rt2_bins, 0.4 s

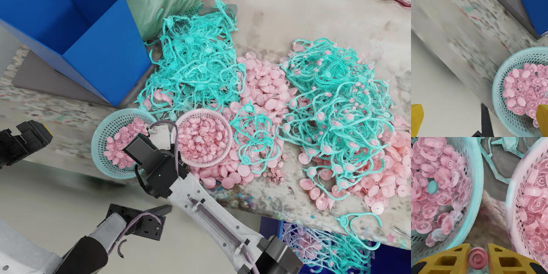R 248 167 142, 39 30 -87, 43 -90 -12, 13. L 160 450 310, 33 32 -89, 72 -69 1, 94. Camera 151 3 752, 27 6 -96, 22 -98 0

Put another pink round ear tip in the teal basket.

0 132 175 127 130 133 148 235 128 128 128 128 128 128 0
